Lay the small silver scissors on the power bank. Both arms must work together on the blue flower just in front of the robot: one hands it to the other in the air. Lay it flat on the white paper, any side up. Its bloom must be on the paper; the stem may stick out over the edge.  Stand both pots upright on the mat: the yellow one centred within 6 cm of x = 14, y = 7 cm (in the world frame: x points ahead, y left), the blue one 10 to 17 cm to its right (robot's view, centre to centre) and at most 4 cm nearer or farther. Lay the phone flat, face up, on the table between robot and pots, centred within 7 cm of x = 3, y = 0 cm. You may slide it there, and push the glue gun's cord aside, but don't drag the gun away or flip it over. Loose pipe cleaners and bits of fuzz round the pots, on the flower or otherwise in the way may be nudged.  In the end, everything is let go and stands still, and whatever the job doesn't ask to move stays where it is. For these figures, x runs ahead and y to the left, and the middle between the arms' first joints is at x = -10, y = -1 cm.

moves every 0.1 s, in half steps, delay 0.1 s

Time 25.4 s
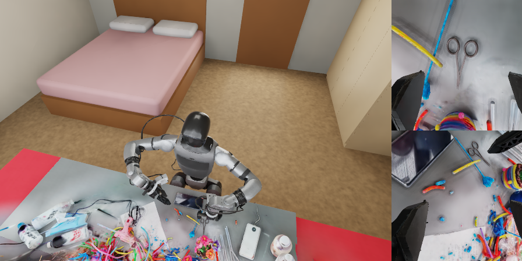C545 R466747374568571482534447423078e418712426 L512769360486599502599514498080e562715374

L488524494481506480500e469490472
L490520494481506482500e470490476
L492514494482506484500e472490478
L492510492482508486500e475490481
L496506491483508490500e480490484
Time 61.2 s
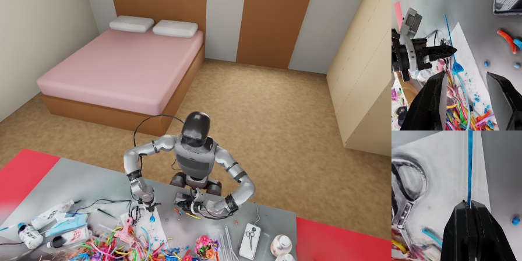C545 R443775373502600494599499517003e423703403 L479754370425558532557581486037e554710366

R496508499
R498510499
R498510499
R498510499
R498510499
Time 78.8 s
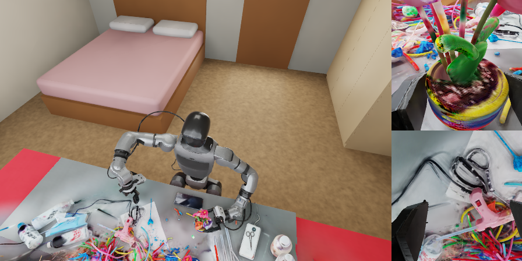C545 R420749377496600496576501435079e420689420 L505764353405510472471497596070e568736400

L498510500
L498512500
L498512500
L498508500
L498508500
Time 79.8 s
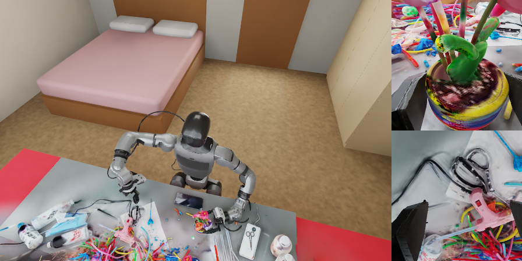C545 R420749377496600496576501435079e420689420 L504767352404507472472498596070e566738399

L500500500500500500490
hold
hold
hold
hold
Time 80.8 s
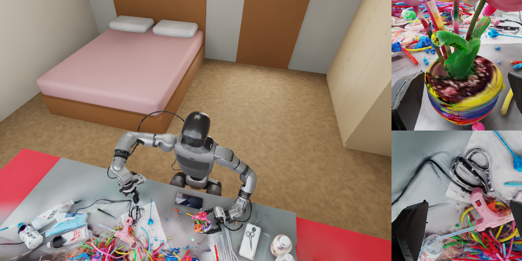C545 R420749377496600496576501435079e420689420 L509766355405512472472497596079e569734401

L583416520497498507500
L572416493497482507500
L560424465496466507500
L551430447496456507500
L555434444495452505500
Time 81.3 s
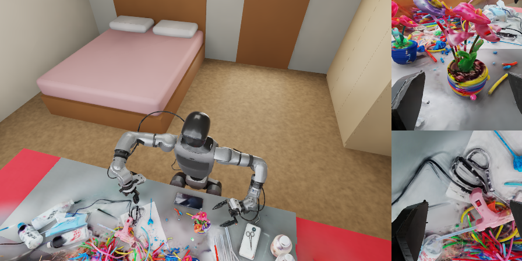C545 R420749377496600496576501435079e420689420 L525752354409512459458496591079e578717405

L555434444495452503500
L557434444495452503500
L536452459493468504500
L516470474493484506500
L507484484493494504500
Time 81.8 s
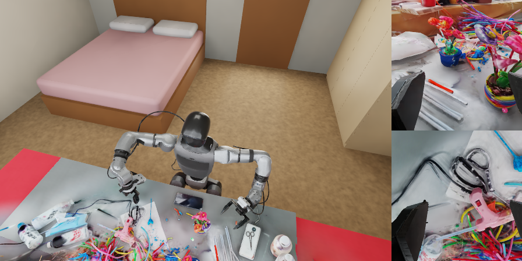C545 R420749377496600496576501435079e420689420 L534742346423510437437498577079e579706404

L508496492
L507500496
L507500496
L506500499
L505498497
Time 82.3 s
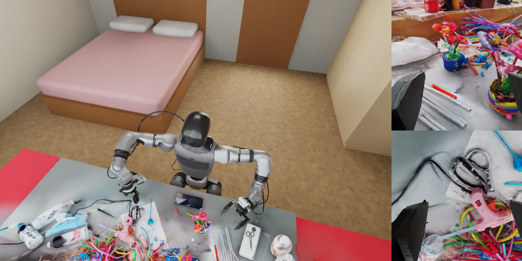C545 R420749377496600496576501435079e420689420 L534741345424509436436498576079e579706404

L503498497
hold
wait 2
L498502500e500502502
L496504499499502496500e501508504
L493510496496506493500e500520508
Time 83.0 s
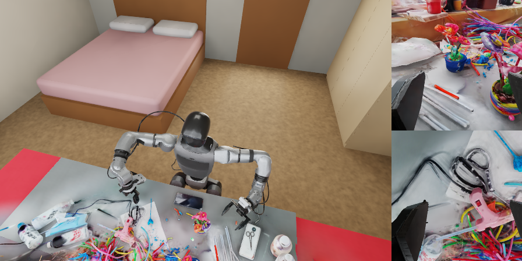C545 R420749377496600496576501435079e420689420 L535741344424508435435498576079e579708405

L488518493493512487500e500534510
L487524487490514484500e498548511
L485538481493512481500e494558508
L485546473497510478500e486566503
L483554461498508476500e480572492
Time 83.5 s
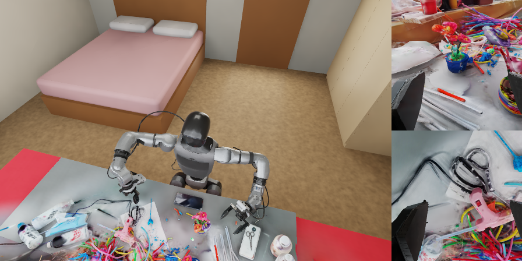C545 R420749377496600496576501435079e420689420 L532745340421510439440509579079e577719406

L480558451502504475500e469576483
L476560442507500478500e460576470
L471560439512498481500e452572462
L464556434517498484500e443564452
L457548438520500487500e438554447
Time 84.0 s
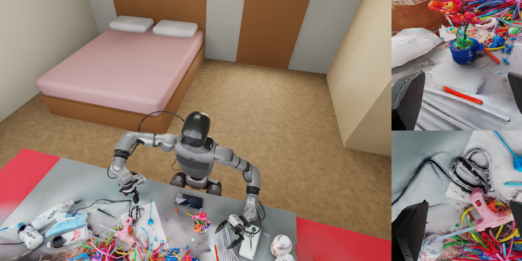C545 R420749377496600496576501435079e420689420 L525757327423521440441512580079e568735400

L449540442522500491500e435542443
L445532451521500493500e436532447
L443522460519502495500e439520451
L448514471518504496500e447512459
L456506479514504497500e459506466
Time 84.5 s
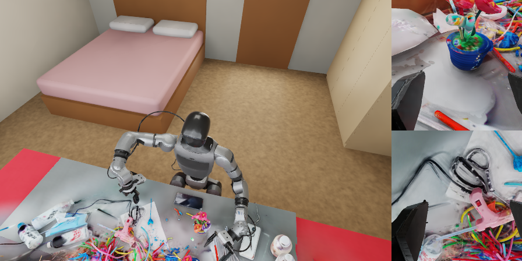C545 R420749377496600496576501435079e420689420 L512764316423532445442499581079e555743390

L470500486507504496500e475502479
L482494494e489498488
L489490496
L489488496
L489486496
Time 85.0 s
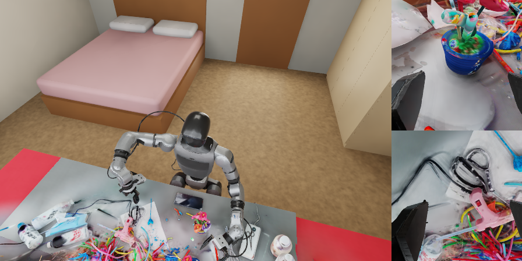C545 R420749377496600496576501435079e420689420 L510765315423536447442495581079e551744387

L489486496
L489484498
L490488500
L494492499
L498496499
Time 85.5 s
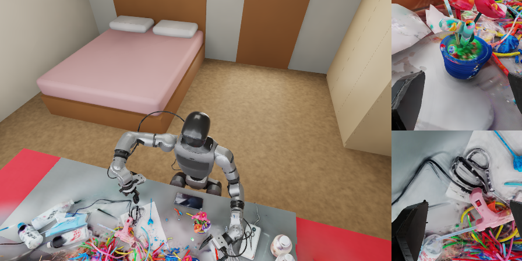C545 R420749377496600496576501435079e420689420 L508764315422535447443497582079e551744386

hold
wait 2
L498502499e498500499
L488506491500500502500e491498490
L476514483503500503500e480494478
L464520478503502505500e472492470
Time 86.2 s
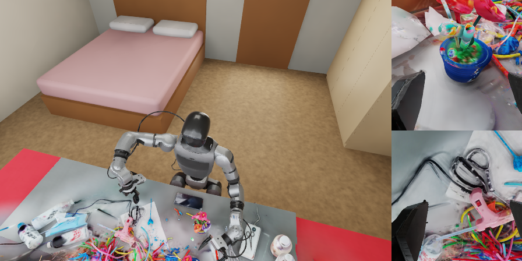C545 R420749377496600496576501435079e420689420 L507764313422535448444498583079e549743384

L457524475503502505500e465488465
L455526476503504503500e462484462
L458526479502504500500e463482464
L463524482e466482469
L471520488500502498500e472486476
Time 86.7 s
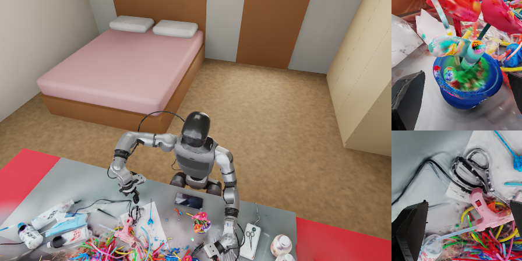C545 R420749377496600496576501435079e420689420 L498768307420534450446496584079e543740377

L480514492e480490486
L489506498e490496494
L492502500
L492498502
L494500499
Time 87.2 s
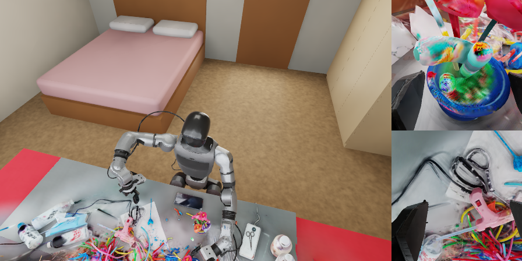C545 R420749377496600496576501435079e420689420 L496770307420535451447497585079e540738374

L494498499
L494500501
L492498502
L496498499
hold
hold
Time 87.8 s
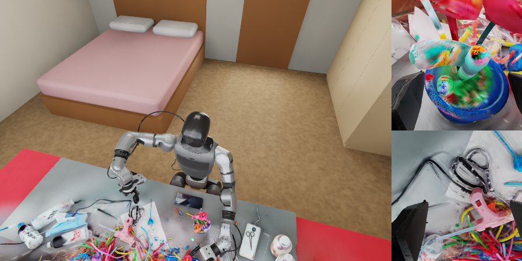C545 R420749377496600496576501435079e420689420 L495770307420535451446497584079e539738374

hold
hold
L498498500500500500460
L500498500500500500460
L500498500500500500460
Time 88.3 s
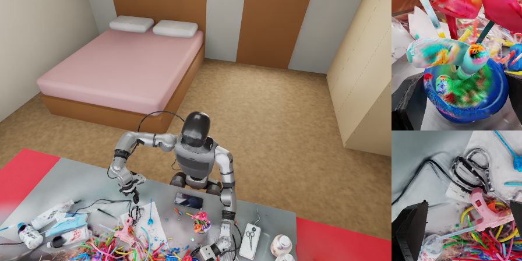C545 R420749377496600496576501435079e420689420 L495770307420535451447497585070e539738374

L502500500500500500460
L502500500500500500460
L504480499
L503458497
L510422489500516500490
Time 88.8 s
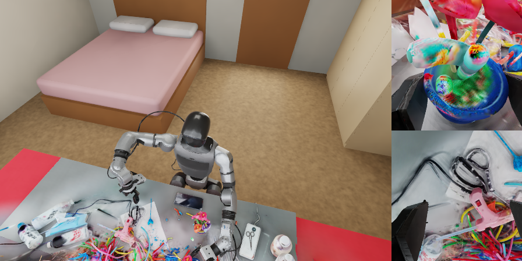C545 R420749377496600496576501435079e420689420 L495767307420535451447496585070e540736373

L518396479500532500490
L521384483502530500490
L519388495504522499490
L511386510506508499490
L499372513502498501490
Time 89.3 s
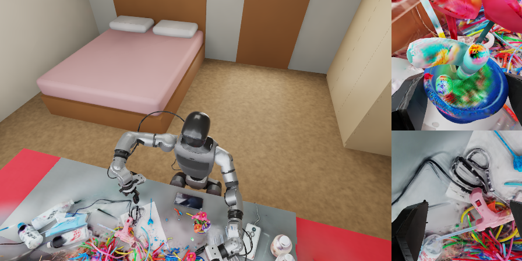C545 R420749377496600496576501435079e420689420 L499742303413535465461497592070e544726367

L494414512
L497454505
L503484497
L505488497
L507490494
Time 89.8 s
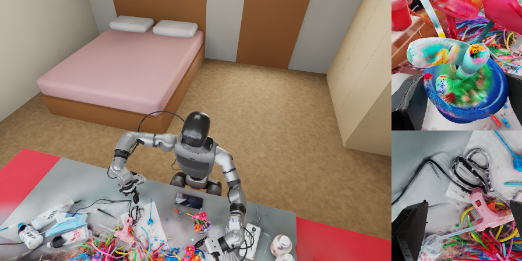C545 R420749377496600496576501435079e420689420 L497732305413536465461496592070e547723367

L507490494
L505492495
L503494497
L501498498
hold
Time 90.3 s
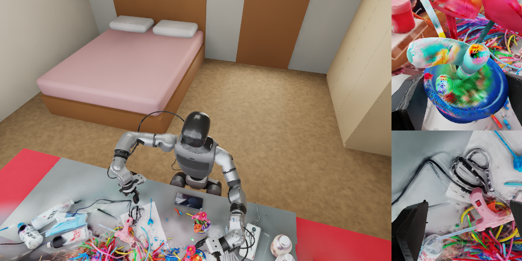C545 R420749377496600496576501435079e420689420 L498731304413534464460496592069e547723366

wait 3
Le500498500
L494498499e498500500
L485498499498498500490e498502500
L477498499496496501490e496506501
L466500504495496503490e494510501
L460502505495496503490e493512504
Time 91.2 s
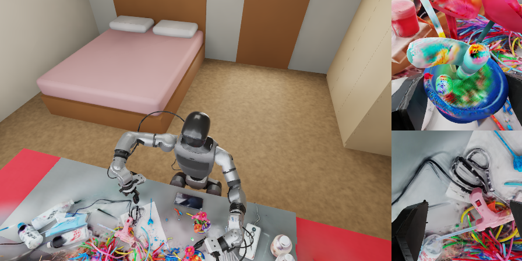C545 R420749377496600496576501435079e420689420 L496729303415533459457499590069e546723366

L452502507495494505490e493512504
L447500510495492505490e490512502
L444502517497492505490e491516504
L440502522497492507490e489516505
L439504529499492506490e489516505
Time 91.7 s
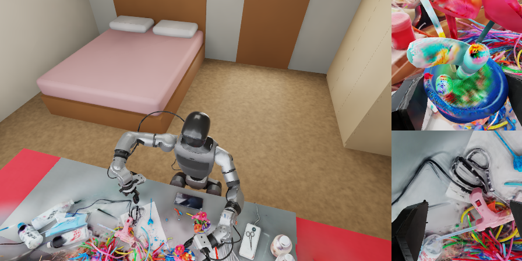C545 R420749377496600496576501435079e420689420 L485729305417527452450502587069e545726367

L436506535499492506490e489518505
L438508543501494506490e487518507
L440512549503494505490e487518507
L441514557505494503490e487518507
L445516562507494503490e487518507
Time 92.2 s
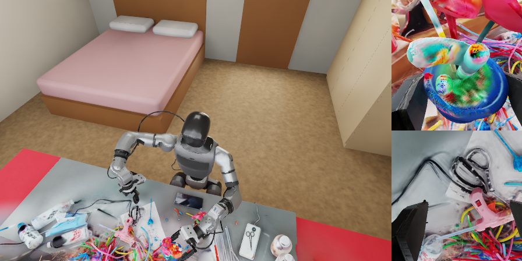C545 R420749377496600496576501435079e420689420 L473730313419524446444501583069e542730368

L448518570506496501490e488518509
L456520574508496500490e488518509
L461520577508498498490e488518509
L465522580509498496490e488518511
L471522579507500496490e488518511
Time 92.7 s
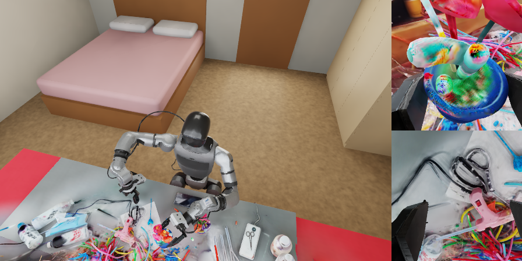C545 R420749377496600496576501435079e420689420 L464733327422527444441498581069e540733370

L479522579507500494490e488518511
L485520575507500494490e490516511
L488516573507502494490e490514511
L493516565505502495490e490514511
L495516559504502493490e492514510
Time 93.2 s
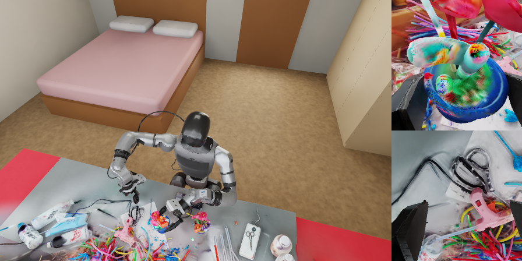C545 R420749377496600496576501435079e420689420 L461735342423531444440498580069e538736372

L496514552503502495490e492512508
L498512544503504495490e494510508
L500510535e496510507
L498508525e495508505
L497510515e497506505
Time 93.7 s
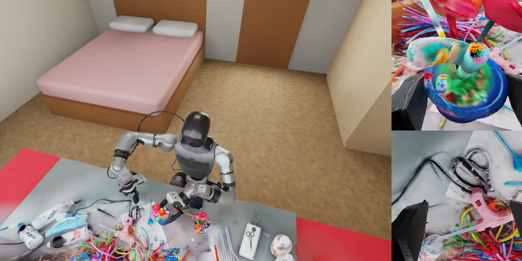C545 R420749377496600496576501435079e420689420 L461736349424533445441499581069e537737373

L498508509
L497508507
L497506507
L497506507
L499504504
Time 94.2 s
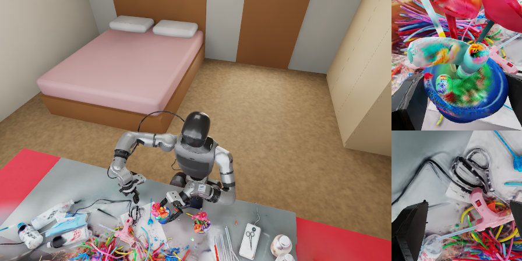C545 R420749377496600496576501435079e420689420 L460737350424534445442499581069e537737373

L499502504
hold
hold
hold
hold
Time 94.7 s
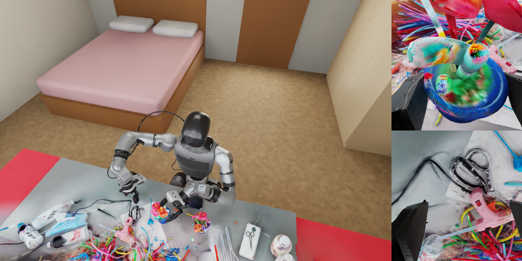C545 R420749377496600496576501435079e420689420 L460737351423534446442498581069e537738374

L501506498502498500490e500500500
L501520494504492499490e501504504
L504540489504484499490e504510509
L508560484503478497490e508514515
L511572487501474498490e510516518
L517578492500472498490e511518522
L522580499498474499490e514518523
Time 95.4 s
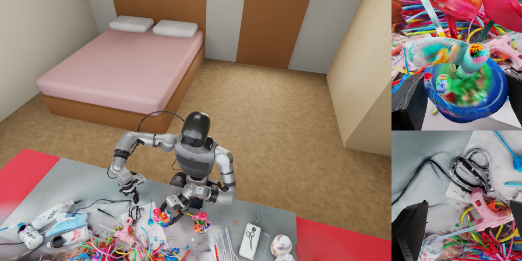C545 R420749377496600496576501435079e420689420 L462751350433538437430496572069e538741377

L525576509494478499490e514518525
L524566517492484500490e514516523
L524552523490488502490e513512520
L518538525492492502490e510510516
L512522518492496502490e507506511
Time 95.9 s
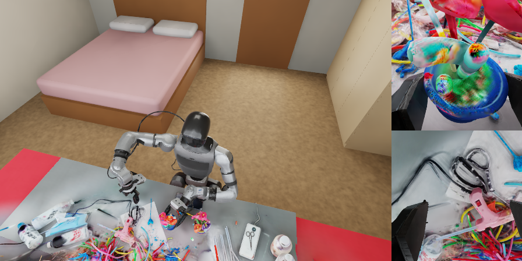C545 R420749377496600496576501435079e420689420 L467765353441536428422498562069e541744381

L506510509e505502505
L501502504
hold
hold
hold
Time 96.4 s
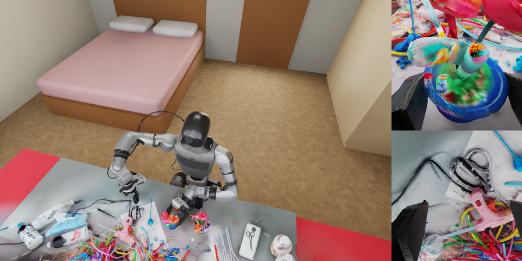C545 R420749377496600496576501435079e420689420 L468766354442535427421499562069e541745382

hold
L502502500
L502508500
L500510500
L500512500
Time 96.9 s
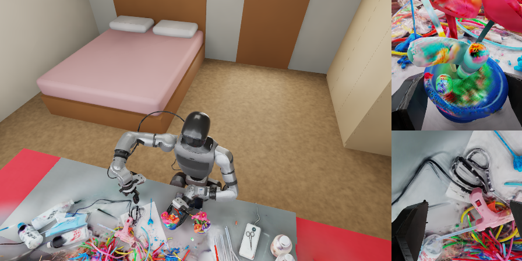C545 R420749377496600496576501435079e420689420 L468767354442534426421500561069e542745383

L498510500
L499510502
L497510503
L497510503
L497506503
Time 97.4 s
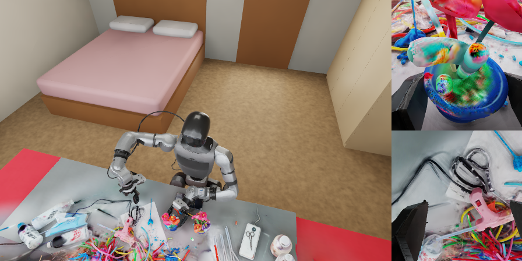C545 R420749377496600496576501435079e420689420 L469770354442534426421500561069e542745384

L497506503
L495508503
L497508503
L497508503
L497508503
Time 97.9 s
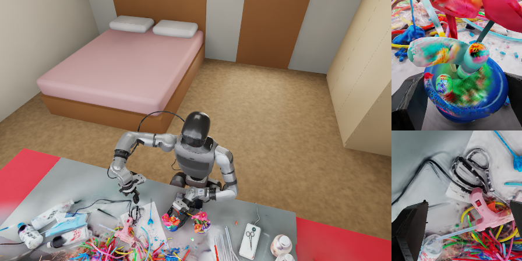C545 R420749377496600496576501435079e420689420 L468771354442534426421500561069e541746384

L497508503
L497512505
L499514506
L499516506
L500500500500500500490
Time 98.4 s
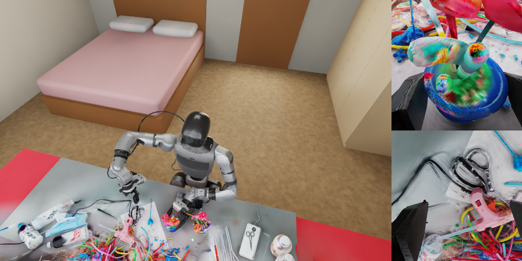C545 R420749377496600496576501435079e420689420 L468771353442532425421498561069e541746385

hold
hold
hold
hold
L500502500503500497514
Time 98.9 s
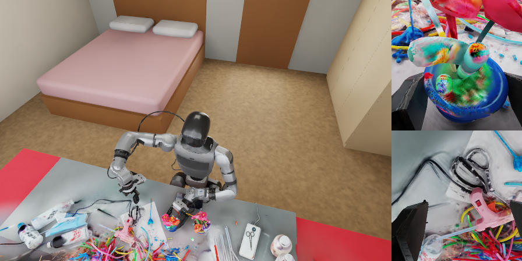C545 R420749377496600496576501435079e420689420 L468771354441532426421499562069e542746385

L500502500505502497512
L515484519503502497510
L529462534
L537448551
L535448560
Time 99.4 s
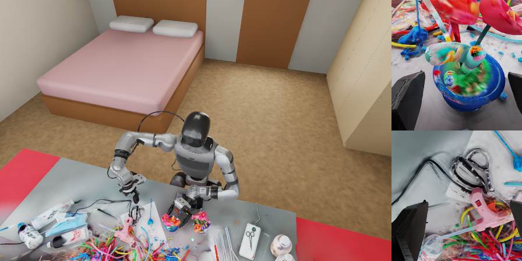C545 R420749377496600496576501435079e420689420 L472767358442534426421499561079e544745384

L520464541
L507482521
L502498508
L501502506
L501502504
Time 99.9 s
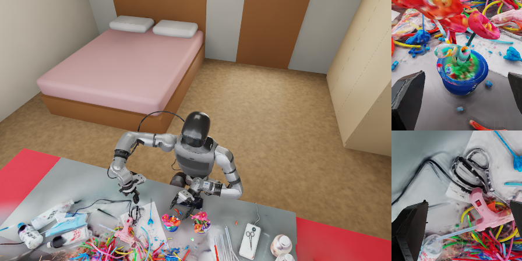C545 R420749377496600496576501435079e420689420 L475762362441534427422498562079e548744385

hold
hold
hold
hold
hold
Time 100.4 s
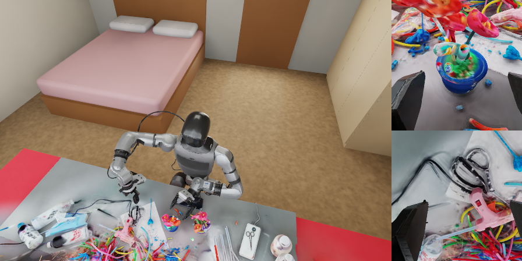C545 R420749377496600496576501435079e420689420 L475763363441534427422498562079e548744385

hold
hold
hold
hold
hold
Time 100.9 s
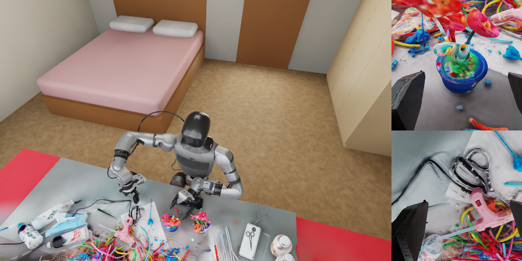C545 R420749377496600496576501435079e420689420 L475763363441534427422499562079e548744385

hold
hold
hold
hold
hold
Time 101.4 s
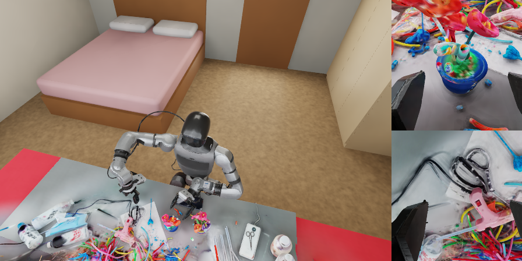C545 R420749377496600496576501435079e420689420 L475763363441534427422499562079e548744385

done
